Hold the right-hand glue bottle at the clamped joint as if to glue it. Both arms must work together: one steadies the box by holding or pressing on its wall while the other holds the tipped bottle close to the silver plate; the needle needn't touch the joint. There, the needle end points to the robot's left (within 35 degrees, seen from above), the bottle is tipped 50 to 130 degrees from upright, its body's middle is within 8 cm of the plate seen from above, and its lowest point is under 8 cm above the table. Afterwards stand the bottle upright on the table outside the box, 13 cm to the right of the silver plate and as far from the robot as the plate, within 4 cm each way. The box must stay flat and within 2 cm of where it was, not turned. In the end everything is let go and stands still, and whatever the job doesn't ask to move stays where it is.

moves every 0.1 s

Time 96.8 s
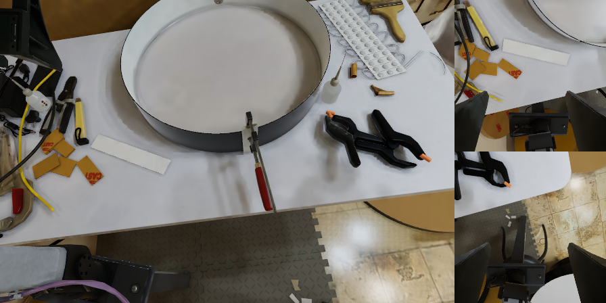C565 R596565286508589545599499484087 L420565318507588547598501483087

R493508511502496501489 L503504505499497500461
R486515522504492502489 L506507510498494500461
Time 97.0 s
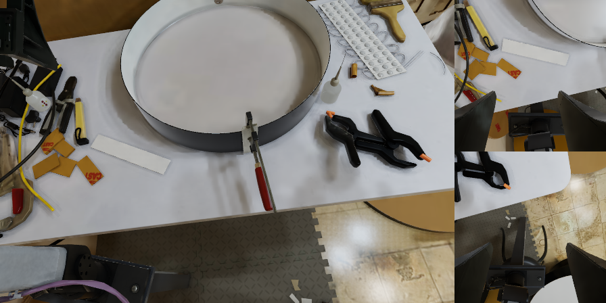C565 R596566288508588546599499485080 L421566318507588547599501483059

R486514519503493502494 L506507510498494499479
R480514520504490504500 L505507512498493499500
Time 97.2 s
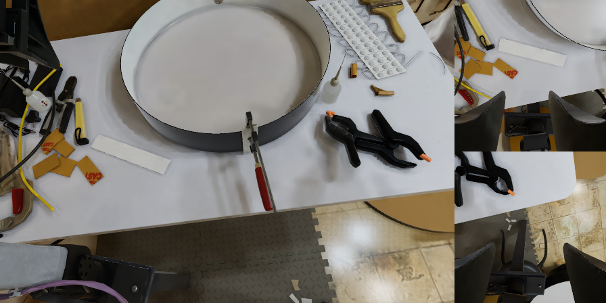C565 R594569292506588547599500488077 L422568320507589544599500486049

R478515525505489504500 L506507512499492500500
R474519529506486505500 L508508515499491500500
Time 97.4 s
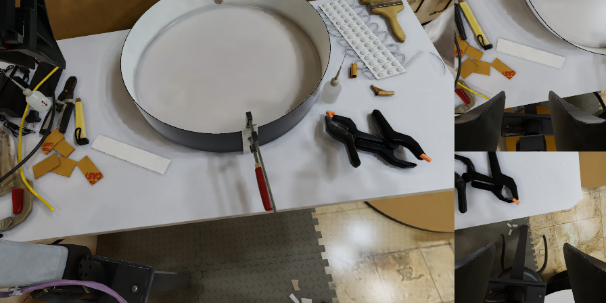C565 R592572297502586550600501494077 L423569321505590543599499489049

R479513520504489504500 L505505511500492500500
R479515520503489504500 L504506511499491500500
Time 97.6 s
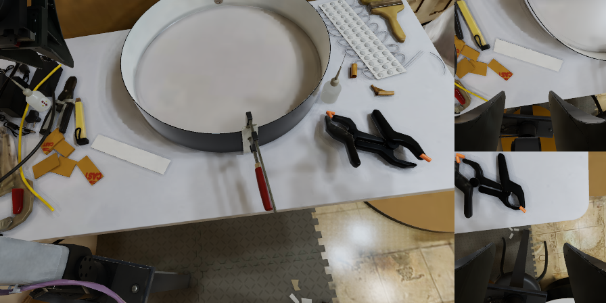C565 R589575300498585552600503499077 L424571323504591542600499493049

R477518525505487504500 L505507512499491500500
R474523530505484505500 L507510515499490500500
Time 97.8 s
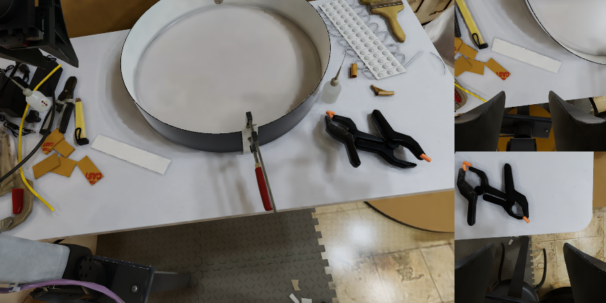C565 R587578305495583556600504504077 L426572324502591540600499497049

R479519519502488505500 L504506512500492500500
R478519519503487505500 L504506510500491500500
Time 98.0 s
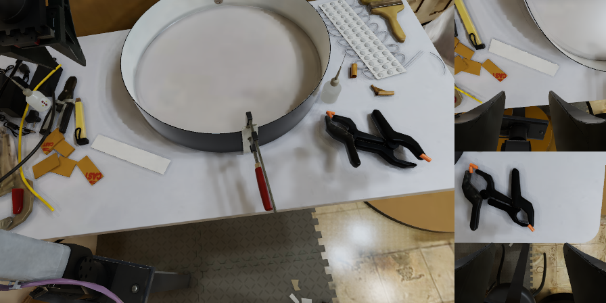C565 R585582308490582556599505510077 L426574326501592539600499501049

R476519524506485505500 L504508511499491500500
R474522527506483505500 L506511513499490500500
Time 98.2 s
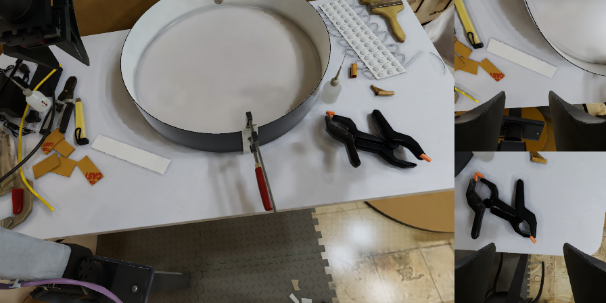C565 R582584313485579559598506516077 L427576327500592538600499505049

R472526526505481506500 L506514514498489500500
R471527527505480506500 L506514513498488500500
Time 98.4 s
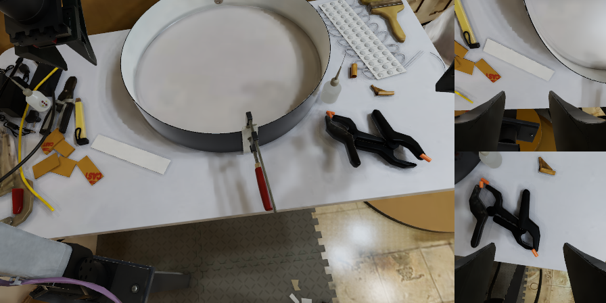C565 R580589318479577560597508524077 L429578329498593536600498510049

R473523523505482506500 L505513511498489500500
R472524522506481506500 L505515512498489500500
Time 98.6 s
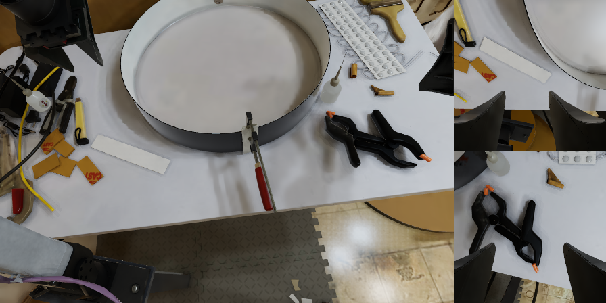C565 R577593322473575560594509532077 L430580331496594534599498515049

R472524523507479506500 L505517512498488500500
R475520517505481506500 L504515510498490500500
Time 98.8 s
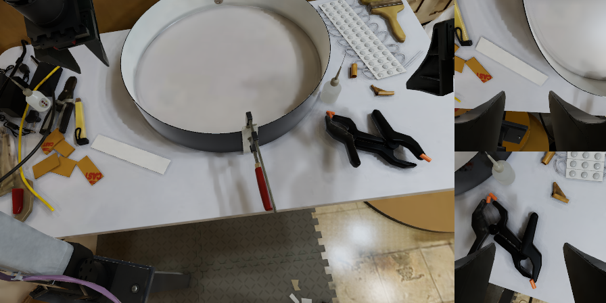C565 R575597326466572561591509540077 L431583332495595532598498520049

R474523517506480506500 L504518510498488500500
R473524520508478507500 L505520511498487500500
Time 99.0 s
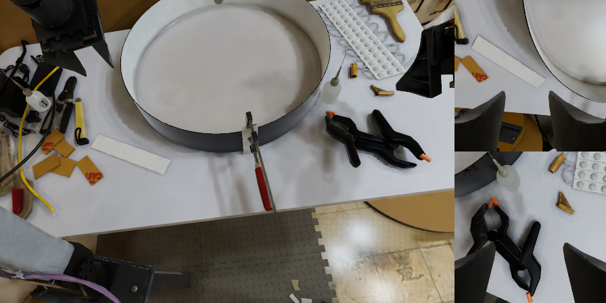C565 R572601330460569560587509548077 L431586334494595531597498525049

R477518513506482506500 L504516508498490500500
R476521510505480506500 L503518507497489500500
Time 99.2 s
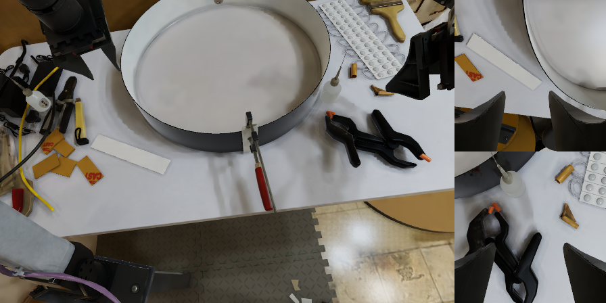C565 R570605333453567558583510555077 L432589334493596528595499530049

R475520513508478506500 L503521509498488500500
R475523516511475507500 L504526509497486500500
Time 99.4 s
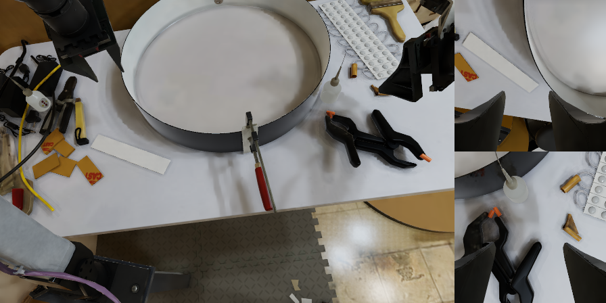C565 R568609335446563556577510563077 L433592336492596526593499536049

R475525514511473508500 L504529508496485500500
R480513508509480507500 L502520506497489501500
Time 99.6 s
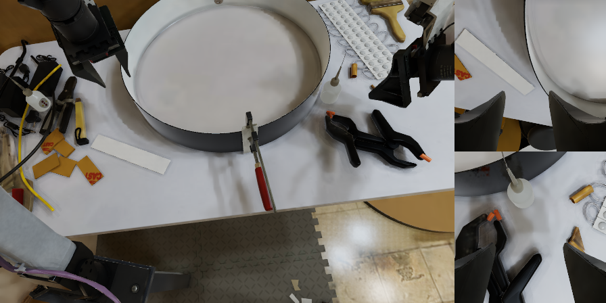C565 R566615337438560551569511571077 L433597336490597522591500542049

R484507508510481506500 L501518505498490501500
R486500510512482506500 L501517505499490501500
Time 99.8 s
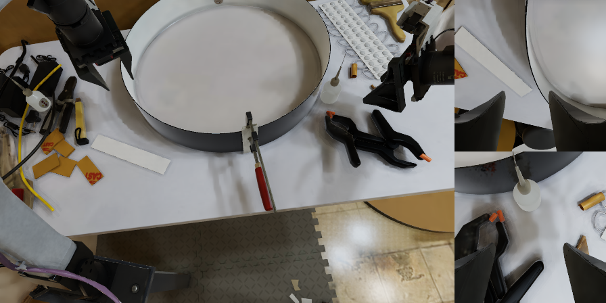C565 R564618337433557547563510577077 L434600337489597520589500546049

R487502511511482506500 L501519504498490501500
R490499509509487505500 L501514503499493501500
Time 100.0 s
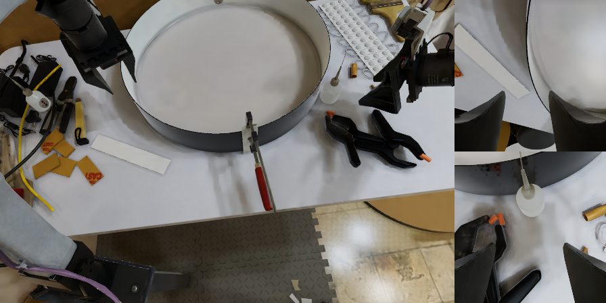C565 R562620338428554544557509582077 L434603337489598518587501550049

R493497507509488505500 L500512503499494501500
R495494507508490504500 L500510503500495501500
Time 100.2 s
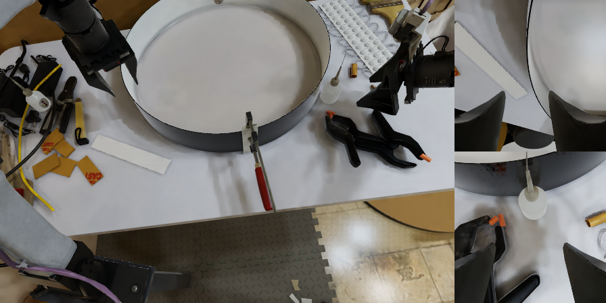C565 R561621339426552542553508584077 L434604337488598517585501552049

R496496507508490504500 L500511504500495501500
R496498506507491504500 L499512503499495501500
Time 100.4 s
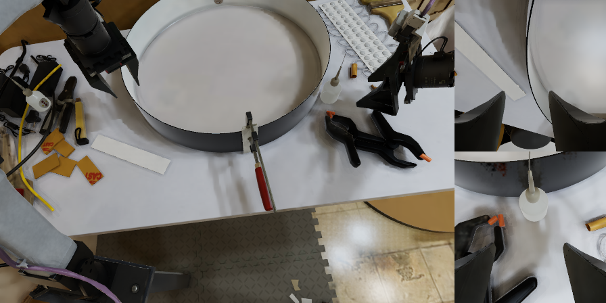C565 R561622339424551540550507587077 L434606337488598516584501554049

R496498506507491504500 L499511503499495501500
R496497506507491504500 L499511503499495501500
